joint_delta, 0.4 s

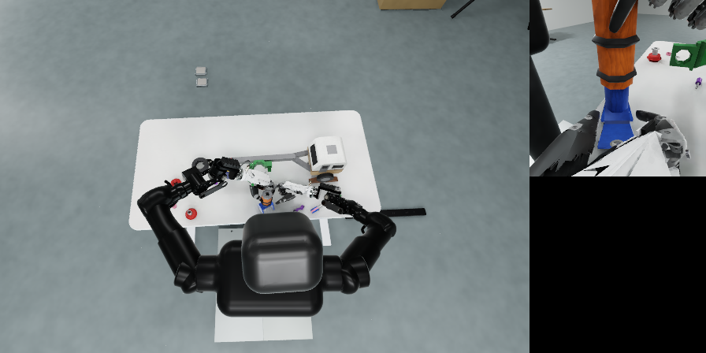R joints 44 -31 8 73 -64 9 31, 314 -31 87, -47 85 -26, 87 48 0, 41, tips -17 114 200, -17 171 214, -29 117 165, -49 121 160, -70 124 156. L joints -79 33 -5 -88 80 -31 -21, 294 4 179, -62 -34 -71, 50 -87 -2, 39, tips 19 100 206, 21 170 209, 30 114 158, 51 119 153, 72 125 149. Camera 2 26 1207, 35 -1 -94, 0 -100 1

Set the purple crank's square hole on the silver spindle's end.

R501501500498500501502506t500501500i500500500 L503495502505504502500461t500500500i500500500m500500500
